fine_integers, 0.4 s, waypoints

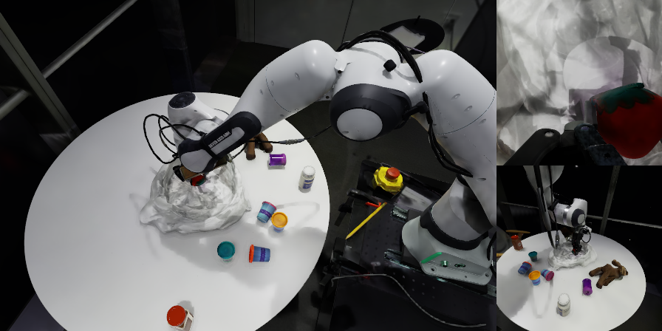R 712 50 27, 0 3 -100, 63 77 3, 45. Camera 327 497 860, 24 -55 -80, -92 -40 0
71215,4991,2668,-10507,-29475,-511,4529

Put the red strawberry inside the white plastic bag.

71219,4726,2672,-10583,-29538,-3,502
